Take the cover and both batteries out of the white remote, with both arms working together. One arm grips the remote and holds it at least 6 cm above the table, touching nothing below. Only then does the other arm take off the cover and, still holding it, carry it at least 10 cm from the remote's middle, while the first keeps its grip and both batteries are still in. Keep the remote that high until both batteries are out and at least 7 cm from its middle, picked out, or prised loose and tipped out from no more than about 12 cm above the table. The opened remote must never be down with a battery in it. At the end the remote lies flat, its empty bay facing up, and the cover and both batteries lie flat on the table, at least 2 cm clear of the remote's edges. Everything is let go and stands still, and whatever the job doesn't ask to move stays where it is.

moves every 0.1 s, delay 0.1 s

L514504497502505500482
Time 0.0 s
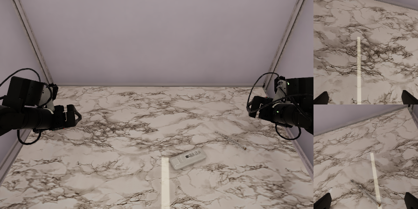C542 R591622384493561579596525490095 L427625374523570567596472496094

L529509495504510500482
L540512494507514500488
L533505498508511500500
L533501502510510499500
L535500504511511499500
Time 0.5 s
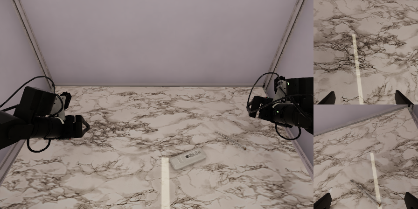C542 R591622384493561579596525490095 L437631369531570564595473484077

L542505502512514500500
L533503502510511500500
L533501503511511499500
L536499504512511499500
L544503502513514499500
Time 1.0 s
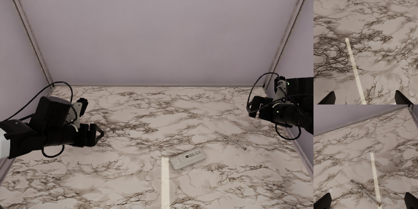C542 R591622384493561579596525490095 L449635367540566564591475468077

L536502501510512499500
L535500502511511498500
L537497503512512497500
L545501500513515498500
L536501500510512498500
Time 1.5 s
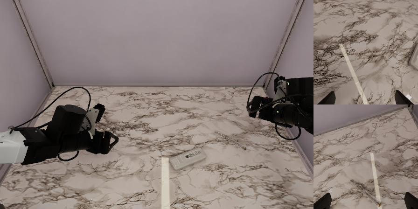C542 R591622384493561579596525490095 L463640366550562561585478453077

L537499500511512498500
L539497500512513497500
L547500498513516497500
L538498498510513497500
L539495500511513496500
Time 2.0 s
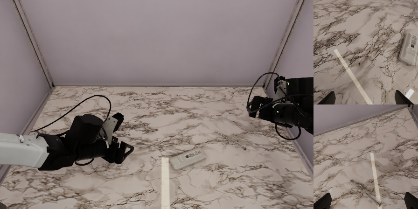C542 R591622384493561579596525490095 L476646363558559556577484438077

L544490500512514495500
L553493498513517494500
L546489499511514494500
L548483502512514492500
L551479503513515492500
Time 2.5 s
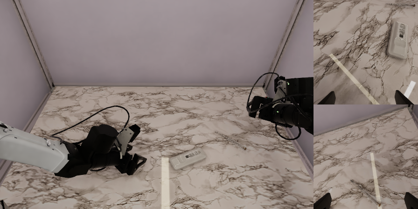C542 R591622384493561579596525490095 L486654359564558550567489427077

L557482502513517492500
L548485500511515493500
L542485499510513493500
L537483501510512493500
L538482501510511493500
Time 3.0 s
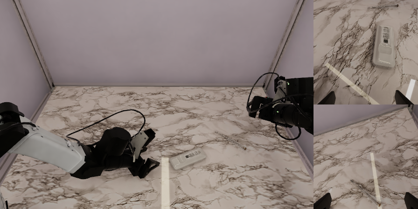C542 R591622384493561579596525490095 L499656358572554544556493417077

L535483501509510493500
L531483500508509493500
L528482501507508493500
L526482502507507493500
L525482502507507494500
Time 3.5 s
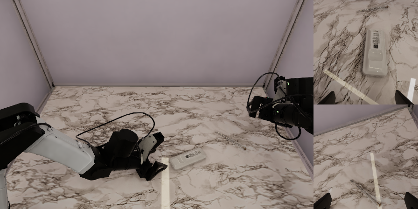C542 R591622384493561579596525490095 L505657357576552540548497413077

L525483501506507494500
L525483501506507494500
L522483501505506494500
L519482502505505494500
L516482502505504494500
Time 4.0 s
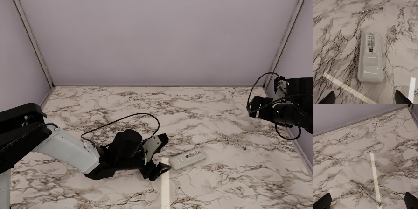C542 R591622384493561579596525490095 L509658357577551537545498410077

L515481502505503494500
L515481503504503494500
L515482503504503494500
L514483503504503494500
L509489501503502496500
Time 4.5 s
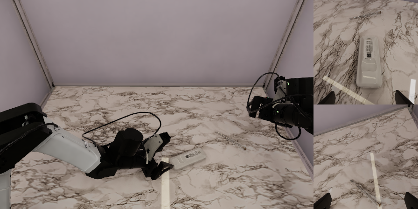C542 R591622384493561579596525490095 L511655357579548537543499410077

L504496499
hold
hold
L499502501
L499501501
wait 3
L510510504501500498500
L519519507502500496500
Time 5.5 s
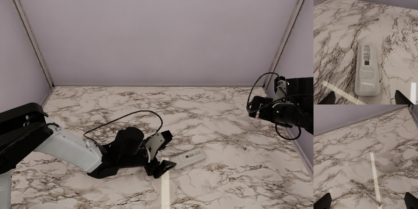C542 R591622384493561579596525490095 L513653357581545537541500409077

L522521507502500495500
L521520505502500495500
L520509505502500494500
L517498507503500493500
L514499507502499495500
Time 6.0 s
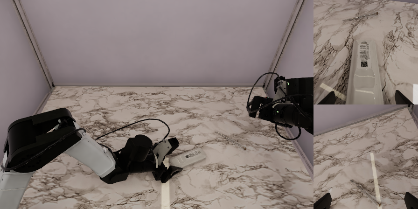C542 R591622384493561579596525490095 L520663359583543536540500408077

L510503505501499497500
L510505504
L508506503
L506506502
L506504503
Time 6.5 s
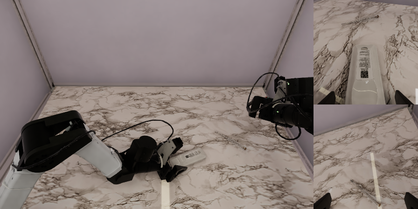C542 R591622384493561579596525490095 L524665361584540536539501408077

L506505503
L506505503
L505505502
L503503501
hold
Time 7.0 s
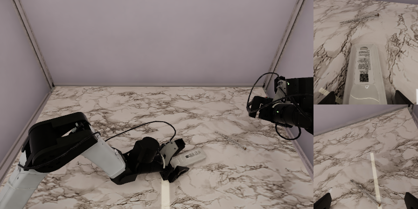C542 R591622384493561579596525490095 L526668362584540536539501408077

hold
hold
R485501497498500501460 L500500501499498499460
R470501495496499503460 L500500501499498499460
R466502494496500503460 L499500501499499499460
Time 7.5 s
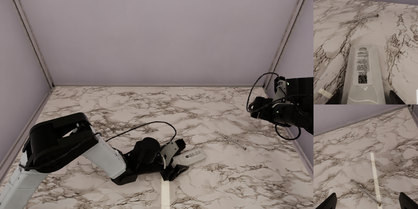C542 R589622383492561579596526490068 L527668362584539536539501408057

R463500494495501503469 L499500501499499500460
R465495496496503503475 L500500500500500500460
R470491499498504503490 L499500500500500500460
R467491498498504504500
R467493497497505504500
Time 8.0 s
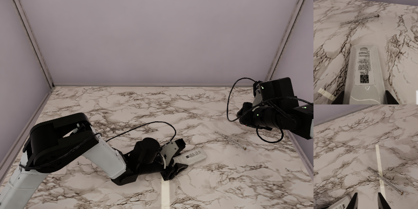C542 R573625380486567573596529493026 L527668362584539537540500408051

R469492498497505503500
R466492498497504504500 L499490500
R466493497497505504500 L499480500
R469493497498504503500 L499476500
R466494497497504503500 L496468502500501500490
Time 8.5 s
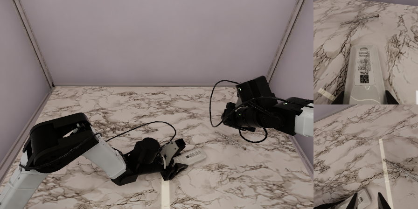C542 R559626378482571569594532491026 L527668362584540537540500408051

R465493497497504504500 L492460504500503499490
R468493498497504503500 L492459505501503498490
R465493496497504504500 L484460507501510498490
R464494496497504503500 L474468511501515499490
R468494497498504503500 L471477509501517501490
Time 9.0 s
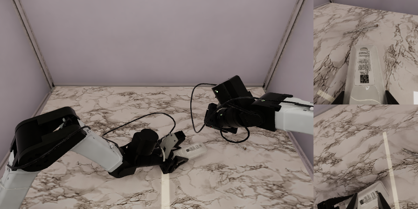C542 R544627375479574564593536490026 L526658364586538534537499407051

R467495497497503503500 L465480508501521502490
R469497497496503504500 L464479502501526502490
R476495499497503503500 L472481495501525501490
R476499499499503502500 L469478498501526500490
R478501499 L470475497502527499490
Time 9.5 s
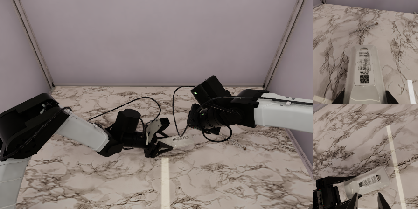C542 R531628373476576560591539487026 L513655373590540519522497402051

R480501501 L476473496502525498490
R483500503 L476468499503523497490
R488498505503503500500 L479468497503522496490
R489496506503503501500 L481470494503521497490
R488495507504502501500 L481472494502519497490
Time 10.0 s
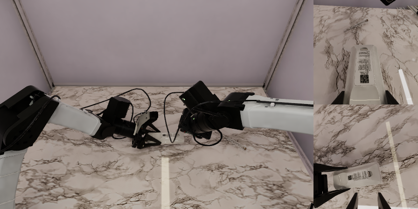C542 R526632372477579557591538485026 L504652377591541500501497400051

R488494507504502501500 L483476492501517497490
R490491507505502502500 L487480489500514497490
R490491507505502502500 L491484488499511497490
R489492508505502502500 L494487487499508498490
R488494508505502502500 L496487489499507497490
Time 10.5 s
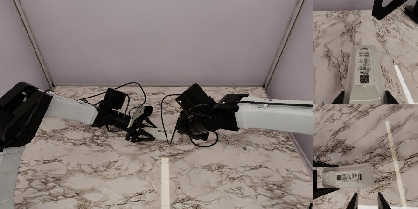C542 R524634372477579557591538485026 L500648378591541490490498401051

R487496507505502501500 L497486491500506497490
R487495507505502502500 L497485492500505497490
R488492507505502502500 L497485494500504497490
R490490508505502502500 L498486496500503497490
R492488508505502502500 L499486499501502498490
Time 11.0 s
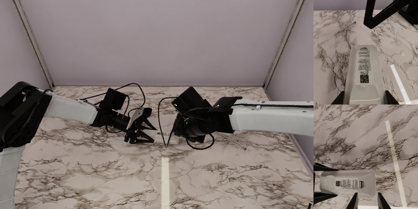C542 R522637372477579557592537485026 L500648375591540486486497401051

R493487507505502502500 L500490500
R494487507505501502500 L500496500
R494488507505501502500
R494489506504501501500 L499505500
R496493504503501501500 L500505500
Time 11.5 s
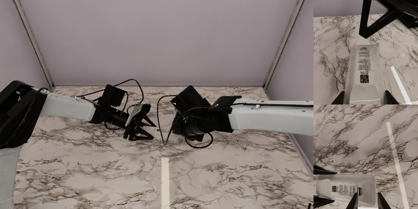C542 R521635374477577559591539485026 L499644375591538485484499401051

R499497502 L500505500
R501502500 L500505500
R502503499 L500504500
R502503499 L500504500
R502503499 L500504500
